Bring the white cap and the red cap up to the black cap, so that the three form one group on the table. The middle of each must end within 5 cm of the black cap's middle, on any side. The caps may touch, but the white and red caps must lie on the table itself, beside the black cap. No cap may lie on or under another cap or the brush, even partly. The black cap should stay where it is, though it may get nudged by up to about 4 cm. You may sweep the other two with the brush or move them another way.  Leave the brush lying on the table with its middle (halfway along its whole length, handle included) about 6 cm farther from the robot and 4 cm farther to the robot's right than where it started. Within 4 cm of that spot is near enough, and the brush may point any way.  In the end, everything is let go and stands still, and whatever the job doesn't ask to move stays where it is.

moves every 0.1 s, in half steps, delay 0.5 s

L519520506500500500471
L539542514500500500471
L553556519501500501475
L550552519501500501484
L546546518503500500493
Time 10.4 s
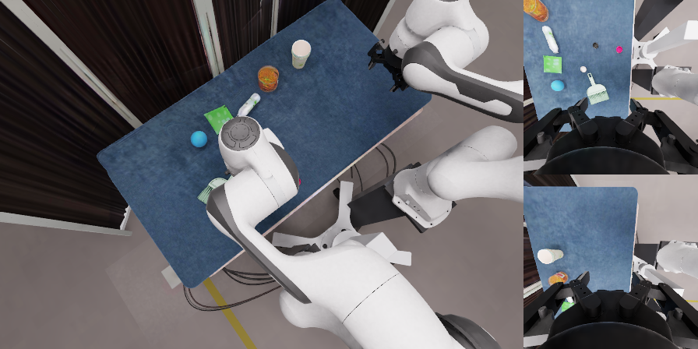C577 R589710374500600502562501422085e662627278 L492712297501600498559498419085e561626204

L529530513
L529532513
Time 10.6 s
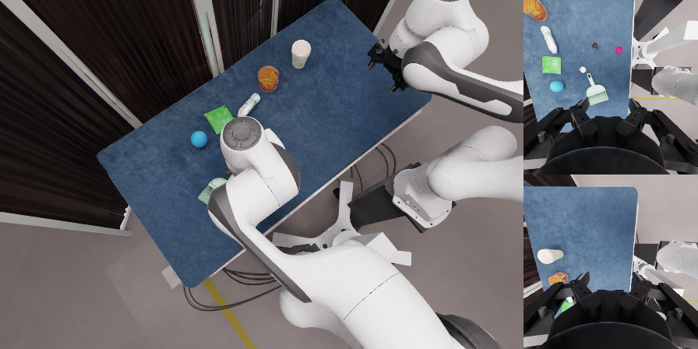C577 R589710374500600502562501422085e662627278 L494714298502600498559497419077e561626204

L537540515
L552554520
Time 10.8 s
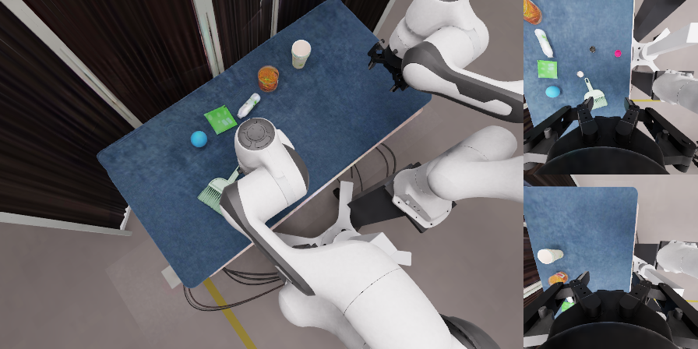C577 R589710374500600502562501422085e662627278 L499720300501600498559498419060e561627203

L533536514
L529532513
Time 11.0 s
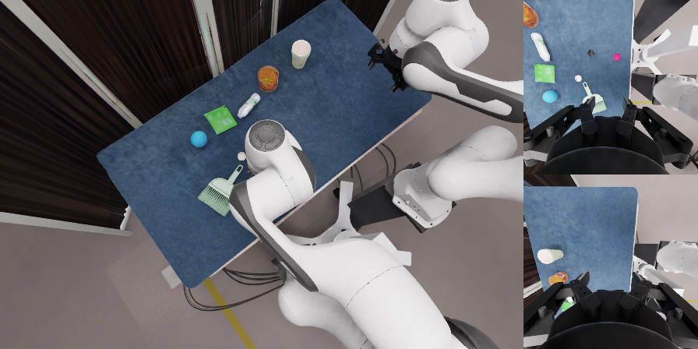C577 R589710374500600502562501422085e662627278 L504724301501600499558498419056e561627203

L537540515
L553556519
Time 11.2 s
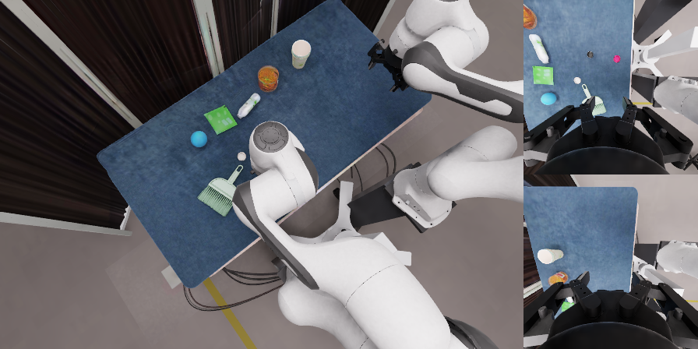C577 R589710374500600502562501422085e662627278 L507727302501600499558498419056e561626203

L533536514
L528530514
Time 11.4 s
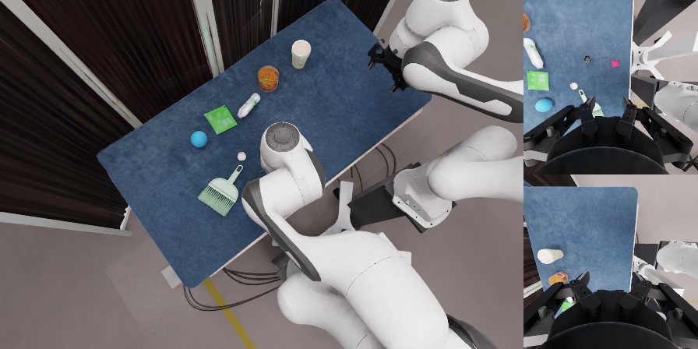C577 R589710374500600502562501422085e662627278 L512733304501600499558498419056e559626205

L537540515
L552558520
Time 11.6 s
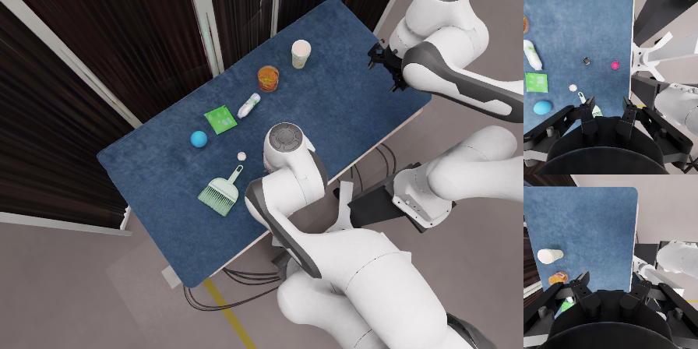C577 R589710374500600502562501422085e662627278 L514736305501600499558499419056e559625206

L533538514
L520538510501498501500
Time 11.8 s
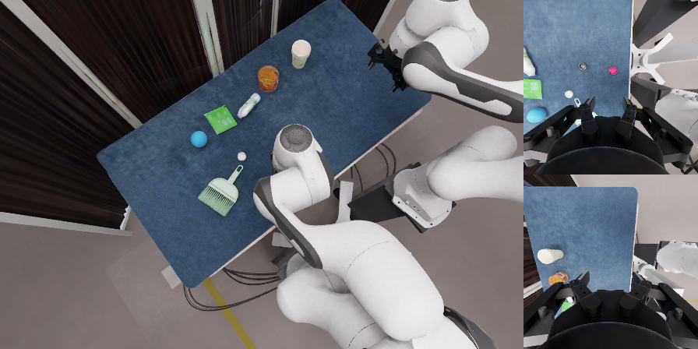C577 R589710374500600502562501422085e662627278 L520741307501600499558498419056e557624209

L522550509
L530572511
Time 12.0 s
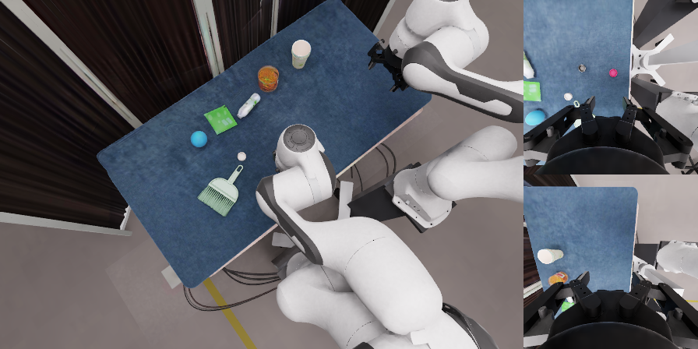C577 R589710374500600502562501422085e662627278 L522744308501600499558499419056e556623211

L520546510
L507536507
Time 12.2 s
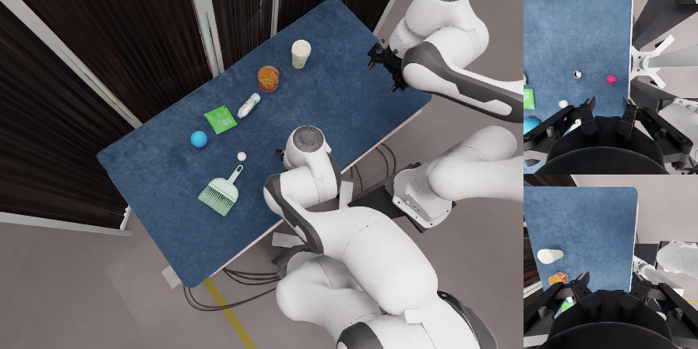C577 R589710374500600502562501422085e662627278 L527750310501600499558498419056e554621216

L502534504
L501546501
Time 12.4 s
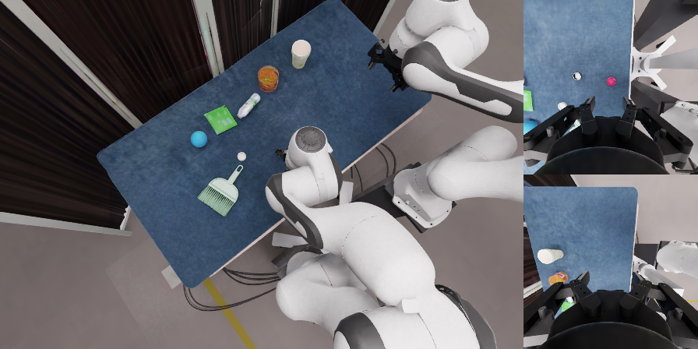C577 R589710374500600502562501422085e662627278 L529753310500600499559499419056e552620220

L500538503
L502524504
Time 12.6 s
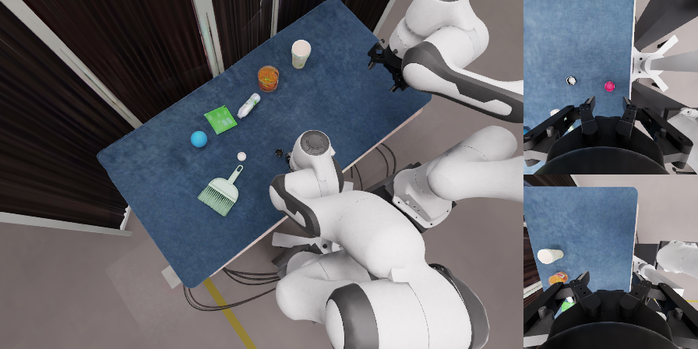C577 R589710374500600502562501422085e662627278 L532761311501600499559499419056e550619228

L503516503
L501514501
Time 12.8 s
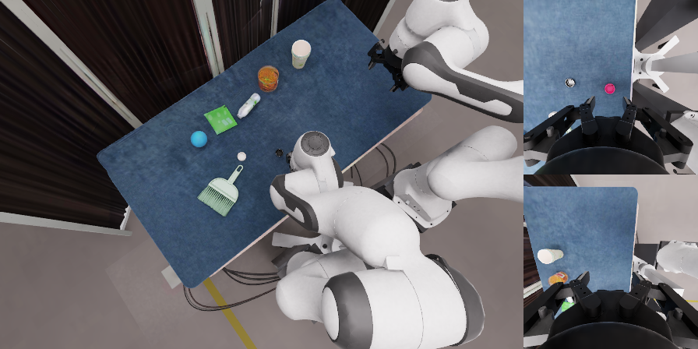C577 R589710374500600502562501422085e662627278 L532763311501600499559499419056e548619232

L499514501
L500516503
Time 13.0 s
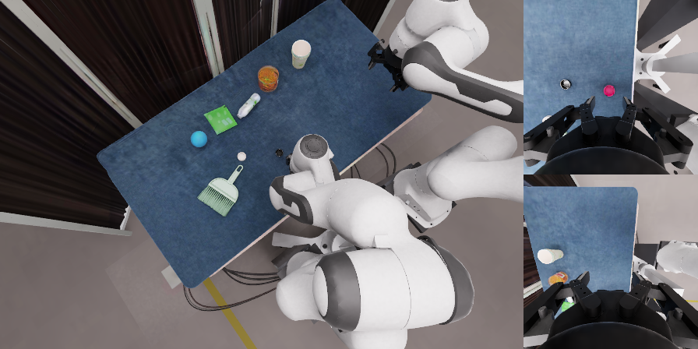C577 R589710374500600502562501422085e662627278 L533768311501600499559499419056e546619238

L500518503
L500516503
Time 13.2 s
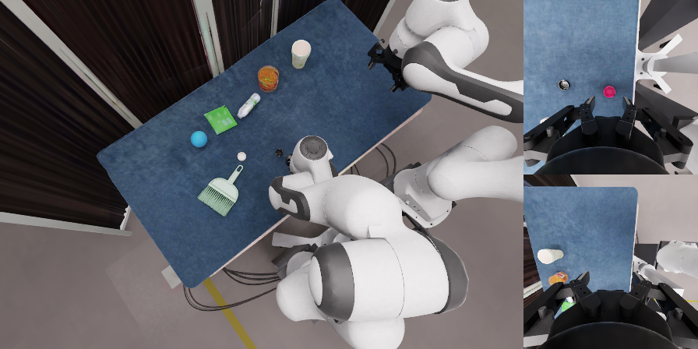C577 R589710374500600502562501422085e662627278 L533770311501600499559499419056e544619241

L500514503
L501506501
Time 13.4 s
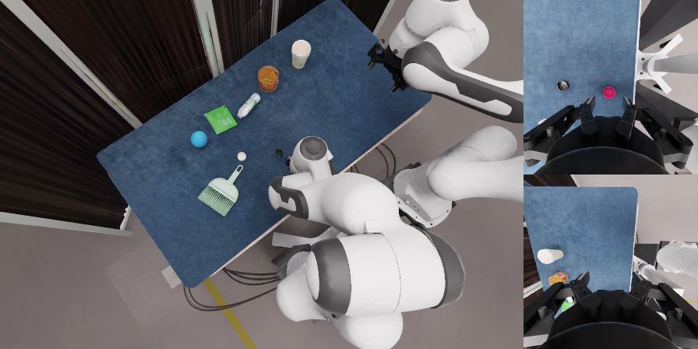C577 R589710374500600502562501422085e662627278 L533772311501600499559499419056e544619243

L503502503
hold
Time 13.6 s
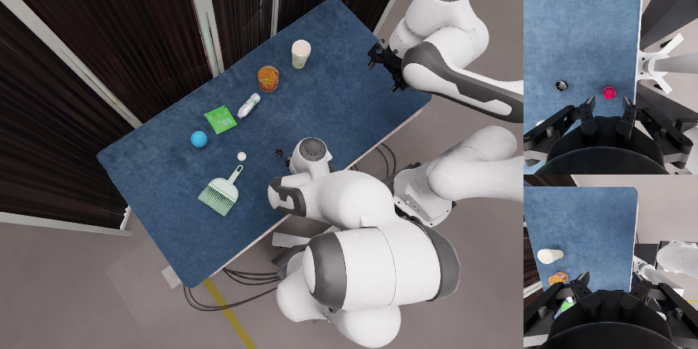C577 R589710374500600502562501422085e662627278 L533773311500600499559499419056e542620245

hold
hold
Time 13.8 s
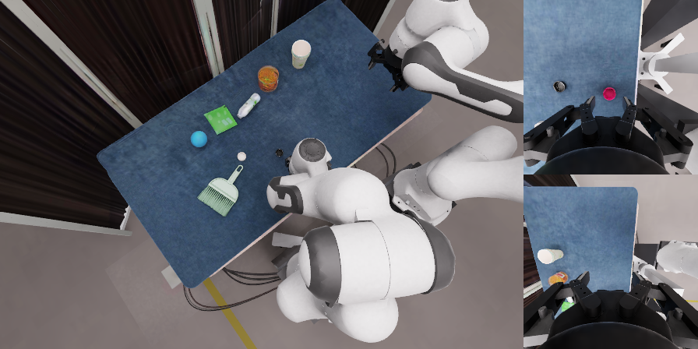C577 R589710374500600502562501422085e662627278 L533775311500600499559499419056e541620247

hold
L500514500
